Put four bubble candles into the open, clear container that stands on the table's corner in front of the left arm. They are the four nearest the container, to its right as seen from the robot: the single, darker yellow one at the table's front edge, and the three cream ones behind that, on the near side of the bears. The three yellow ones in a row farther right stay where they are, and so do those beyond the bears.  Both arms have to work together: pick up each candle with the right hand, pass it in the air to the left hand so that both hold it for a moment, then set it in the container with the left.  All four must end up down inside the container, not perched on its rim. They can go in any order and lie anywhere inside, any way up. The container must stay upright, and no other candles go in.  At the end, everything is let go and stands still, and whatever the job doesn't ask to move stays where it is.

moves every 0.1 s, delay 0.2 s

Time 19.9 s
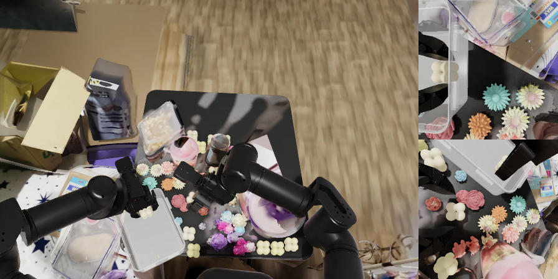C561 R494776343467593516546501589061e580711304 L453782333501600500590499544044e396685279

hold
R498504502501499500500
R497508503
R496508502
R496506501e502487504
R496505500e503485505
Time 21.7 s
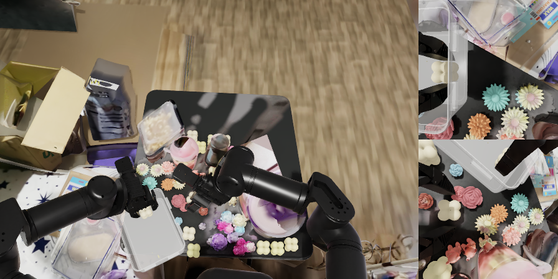C561 R493781345467593517545500589058e579705306 L453782333500600500590499544045e396685279

R500500499500500500484 L501500500500500500508
R500500499500500500484 L501494499
R500500499500500500484e501493502 L501488499e497503495
R502496499500498502490e508490502 L504485500e496503493
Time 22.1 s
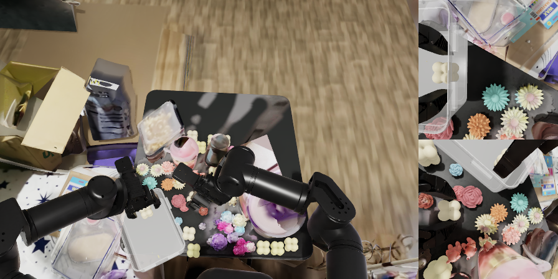C561 R493781345467593517545500589044e580705306 L452782333500600500590500544065e396685279

R507491501501496502490 L506486498500500498500
R507488502501497503490 L507486498
R504488501501497504490 L505487499501501498500
R504488499501495505490 L509488498503502494500
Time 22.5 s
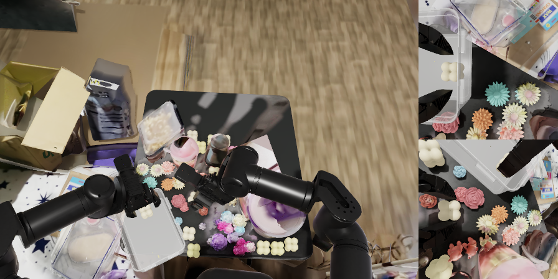C561 R494779345464592516542501591044e584703306 L453776333501600500590499545065e395686277

R503488496501493507490 L512490496504502490500
R504489494501493507490 L512491496505503489500
R503492490501493507490 L512491497505503489500
R500493488501493507490 L513491496504503489500
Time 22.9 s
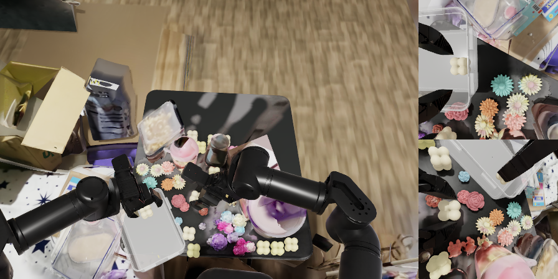C561 R496775344456589514534503594044e591701304 L457772331511599504590488542065e392686272

R500496487500493507490 L513492496504503489500
R500497487500492507490 L513492496504503489500
R501498486500492507490 L513492496504503489500
R500498485500493507490 L513493495504503489500
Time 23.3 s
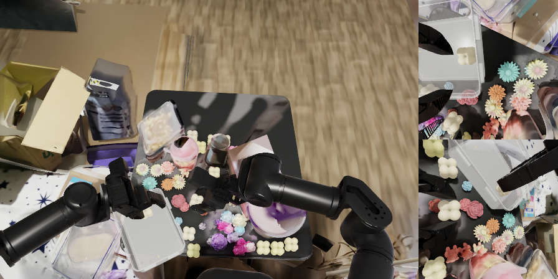C561 R496772340446583510524504597044e600701302 L462769330528596509588471537065e389687266

R499499485500493507490 L512494495504503489500
R499498485500492507490 L513493495504503489500
R500498486500493507490 L512493495504502490500
R499497487500493507490e513508491 L512493495504502490500
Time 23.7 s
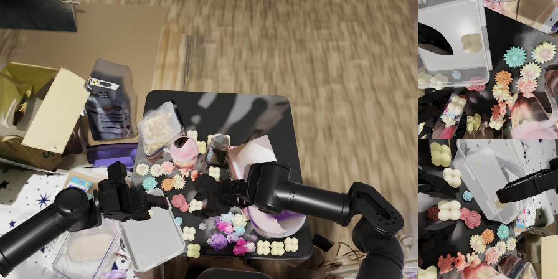C561 R495771334437577504512505599044e606703299 L468766328544589513583454531065e387689260

R498496487500493507490 L511493494504503490500
R496495489500494507490 L510493495503503491500
R498496492500496505490 L508495496502502493500
R497494492500495505490 L507494497503502492500
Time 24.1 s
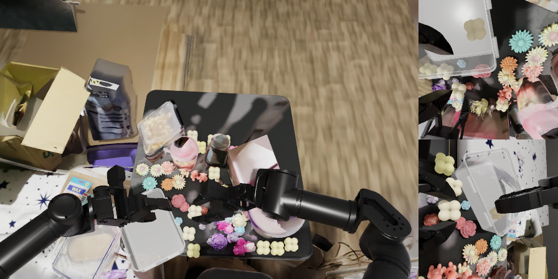C561 R495770330429571498501504600044e611705295 L472762327557580516576441525065e386690256

R494491492500492507490 L509492496504502490500
R493491492500492508490 L509492496503502490500
R494492495500493507490 L509492495503503490500
R494491497500493507490 L508492496503503491500
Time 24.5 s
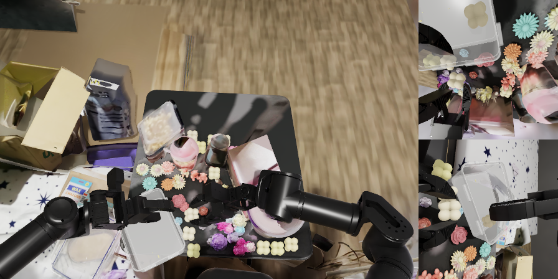C561 R492767326424564491491503600044e612707294 L476759325568571518568430520065e385691253

R493490498500493507490 L508493496503502491500
R492490497500493507490 L509493496503502490500
R494493499500496505490 L504497496501501495500
R498497500 L500500498
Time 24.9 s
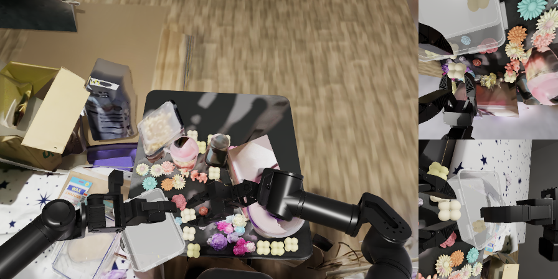C561 R490763325419556483480500598044e612708294 L480755324578559519558420513065e385692251

R499498500
R499498499 L502499499
R499498500
R499498500
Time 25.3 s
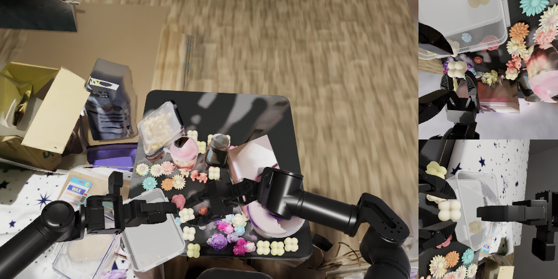C561 R489762325418554482478500598044e612709294 L480755324580558519556418513065e385692251

hold
hold
hold
R487489497
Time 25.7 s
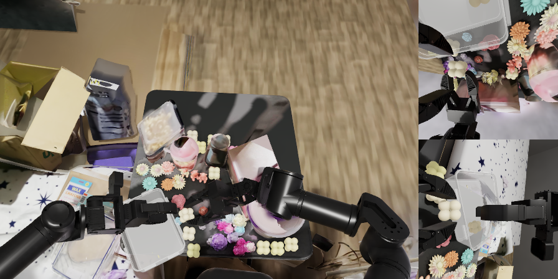C561 R489762325418554482478500598044e611709294 L480754323580558518556418513065e385692251

R475478494500499500490
R476476493
R485484497
R492492498
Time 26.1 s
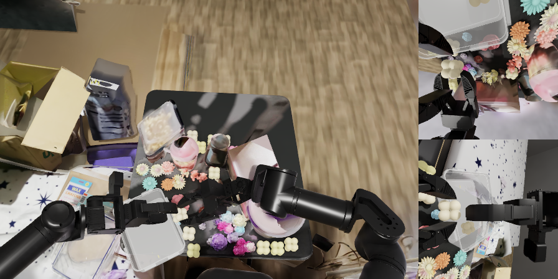C561 R483757324418554481477500597044e608707296 L481754324580557518556418513065e385692251

R493493498
R496496499
R498497500
hold
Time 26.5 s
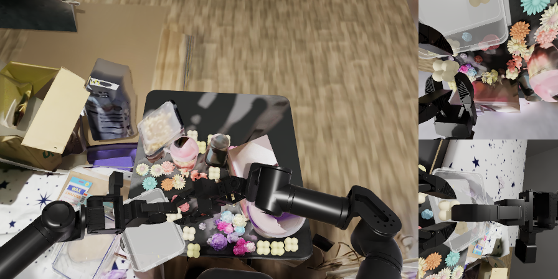C561 R479754323418554481477500597044e606706298 L481754323580557518556418513065e385692251

hold
L500501500500500500463
L500501500500500500463
L500500500500500500472
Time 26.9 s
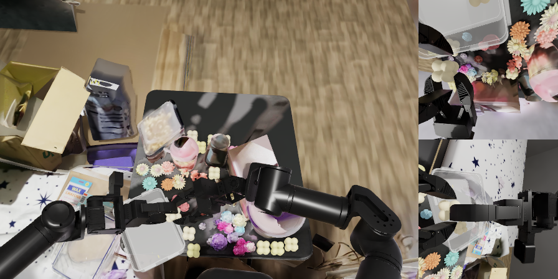C561 R479754323418554481477500597044e606706298 L481754323580558518556418513061e385692251

L501499500500500499486
L501499500500500499485
L501499500500500499485
hold
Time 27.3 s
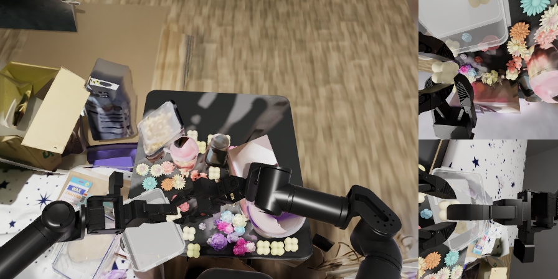C561 R479753323418554481477500597044e606706298 L480755324580558518556418513044e385692251

hold
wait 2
R499500499500500500525
R500500499500500500525
R505504499500500500521 L495504499499500504490
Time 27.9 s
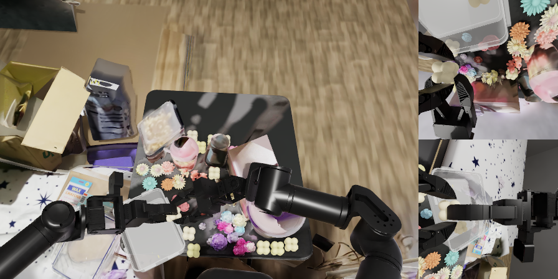C561 R479753323418554481477500597045e606706298 L481755324580557519556418513044e385692251

R510508500500500500508 L490508499498499508490
R514512501 L489507500497498508490
R513512498 L488507501496497510490
R512512495 L488507501496496513490
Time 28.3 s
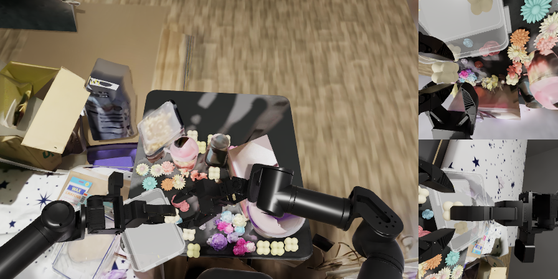C561 R481754323418553481477499597068e607706297 L478757323576563517561422516044e385692251

R511512493499502496500 L489506500496496514490
R511511492500503494500 L490506500495497514490
R509508491501503493500 L490506500495497514490
R509509491501504492500 L490506500496497514490
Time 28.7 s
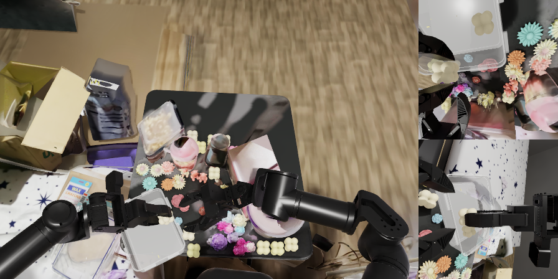C561 R485759320419556482479500598068e610707295 L473761323561578516574437525044e385691251

R508508489501504493500 L490506500495497514490
R508508489500504493500 L490506500495497514490
R508508489500504492500 L490506500496497514490
R508507490501504492500 L490506500495497514490
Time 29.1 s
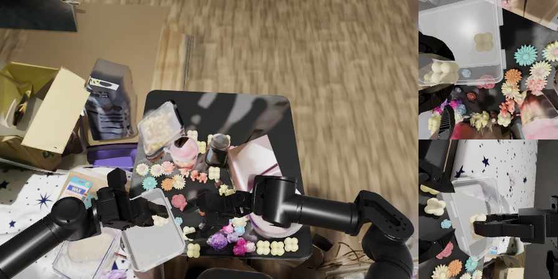C561 R488762316424564487485502599068e612705295 L468764322542590512584457533044e386690256

R506506489501503493500e497502501 L490506500495497514490
R506507489501503493500e496504501 L489507500495497515490
R506507488501504493500 L490508498494497515490
R506506488501504493500 L490508498494497514490
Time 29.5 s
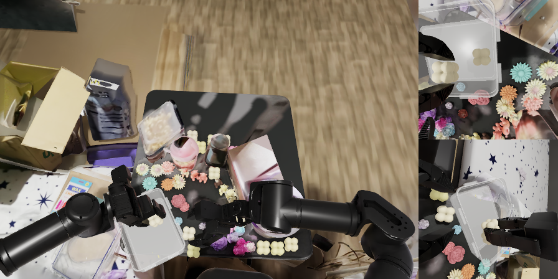C561 R491765312432573492491502600068e611704296 L464767322521598507589478539044e388688263

R506506489500503493500 L491509499497498509490
R505506490500503493500 L493510500498499505490
R505506492501503494500 L492511499498499504490
R504505492501502495500 L493509500499499503490
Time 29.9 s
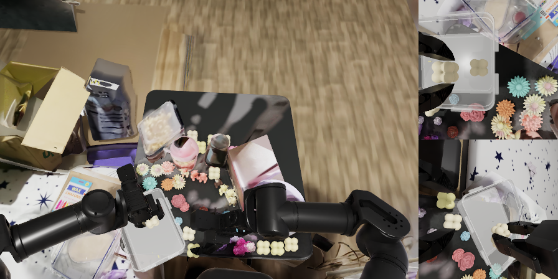C561 R494768307440580496498503600068e608704297 L460770322504600502590495543044e391686271

R505505493501503495500 L493508499
R503503495500502497500 L495505500
R502504496500501497500 L496506500
R503505496500502496500 L496507500
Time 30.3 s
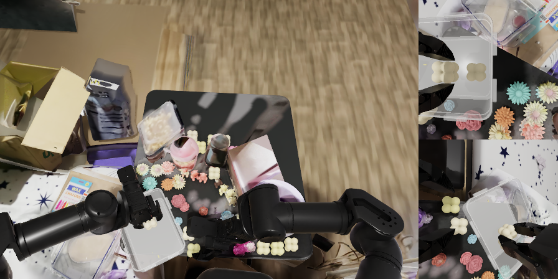C561 R495770305445584500502502600068e605704299 L458773322501600501590499544044e392687272

R503504496500502497500 L495507499
R503504497500502497500 L496507500
R503505496500501497500 L497507500
R502504497500501497500 L497506500
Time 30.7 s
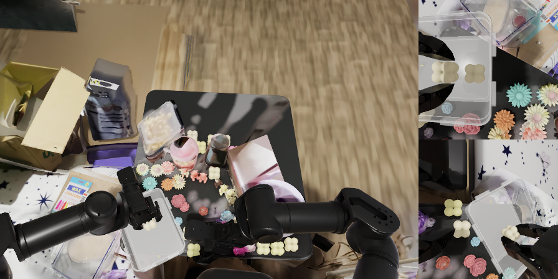C561 R496771303449586501505501600068e603705299 L458776322501600501590498544044e392687272

R503504499 L498504501
R502504499500501498500 L498504501
R503504499501502497500 L498505500
R503505497500501497500 L498505500
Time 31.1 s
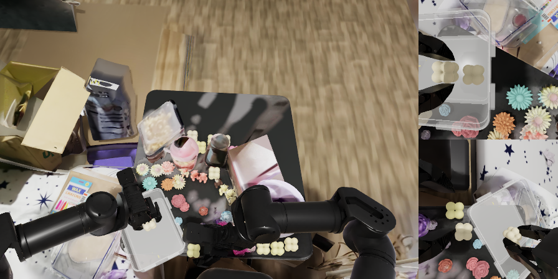C561 R497772301452588502506501600068e601705300 L457777322501600501590498544044e392688272

R503505498 L498505500
R502505499500501498500 L498505501
R502505499 L498505501
R502506498 L498505501
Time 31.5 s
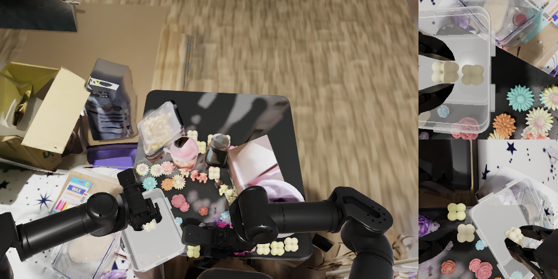C561 R498773300454589503507501600068e600705301 L457779322502600501590498544044e392688272

R503506499500501498500 L498505500
R502506500 L498505500
R501506500 L498505500
R502505501 L498504501
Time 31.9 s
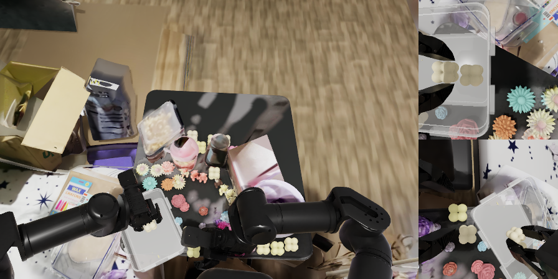C561 R498775300456590503508500600068e599706301 L457781322502600500590498544044e392688273

R501503500 L498502501
R501502501 L498501501
R501502501 L498501500
R501501500 L498501500
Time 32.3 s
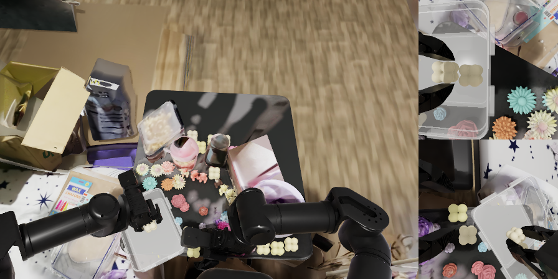C561 R498776300456590503508500600068e599707301 L457782322501600500590499544044e393689273

R501501500
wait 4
R499505501500501501500
R498508501
R498509500
R497507501500501500500
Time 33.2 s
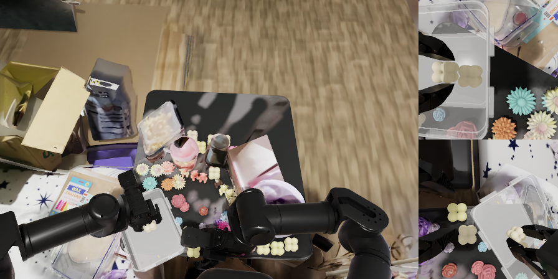C561 R498777300456590504509500600068e599707300 L457782322501600501590499544044e393689273

R498503499
R498503499
R497504500
R496505500
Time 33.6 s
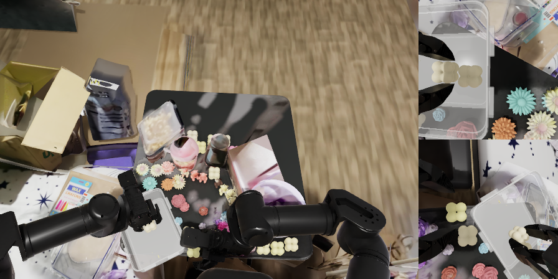C561 R497780300456590504510500599068e599709300 L457782322501600501590499544044e393689273

R496505499
R498503499
hold
hold
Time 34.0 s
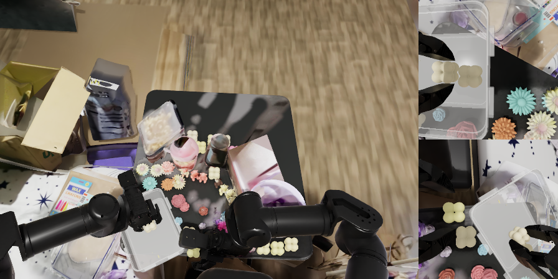C561 R496782300456590504510500599068e598710300 L457782322501600501590499544044e393689273

hold
R499499500500500501460 L500500500500500501522
R500499500500500501460 L500500500500500501522
R501500499500500500467 L502500500500501500518
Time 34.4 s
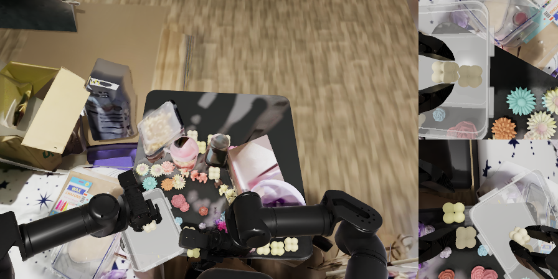C561 R496782300456590504510500599064e598710300 L457782322501600501590499544045e393689273

R501500500500500500484 L502500499500500500508
R500500500500500500484 L503495499
R500500500500500500484 L504489499
R504495501 L507486501501501497500
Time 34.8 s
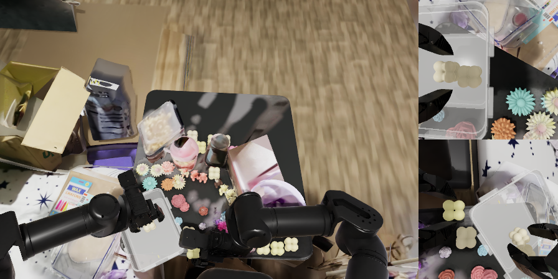C561 R496782300455589504510500599044e598710300 L457782321500600500590500544065e393689273

R507490502 L508486501503502494500
R507486503 L507487499503502493500
R507487503 L507487499503501493500
R507487504 L508487500504501492500
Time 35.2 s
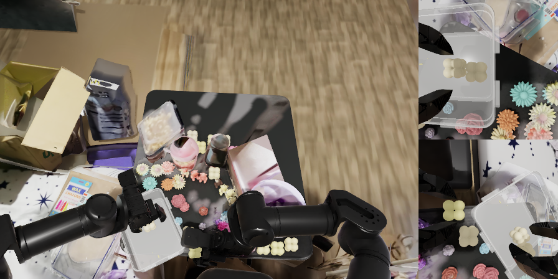C561 R498779300456590504510501599044e600709300 L459777321506600502590494542065e391688270

R507487504 L509487500504502491500
R506487504 L508488499504502490500
R505488508500499504490 L509488499505502490500
R503489510500497507490 L508487499505502490500
